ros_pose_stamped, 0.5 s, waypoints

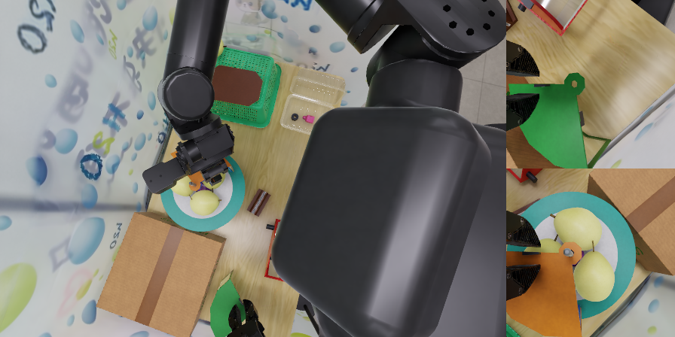R 292 -46 277, 11 11 -99, 70 -71 0, 21. L 119 291 172, 19 -20 -96, 72 70 0, 21. Camera 156 19 973, 4 -15 -99, -97 -25 0
right_pose: {position: {x: 0.2915, y: -0.0463, z: 0.2766}, orientation: {x: -0.922, y: -0.378, z: -0.071, w: 0.030}}
right_gripper: {position: 0.0212}
left_pose: {position: {x: 0.1194, y: 0.2906, z: 0.1721}, orientation: {x: 0.385, y: 0.912, z: -0.054, w: 0.129}}
left_gripper: {position: 0.0206}

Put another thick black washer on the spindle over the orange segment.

right_pose: {position: {x: 0.2881, y: -0.0483, z: 0.3244}, orientation: {x: -0.922, y: -0.379, z: -0.068, w: 0.031}}
right_gripper: {position: 0.0218}
left_pose: {position: {x: 0.1192, y: 0.2905, z: 0.1721}, orientation: {x: 0.385, y: 0.912, z: -0.054, w: 0.129}}
left_gripper: {position: 0.0199}
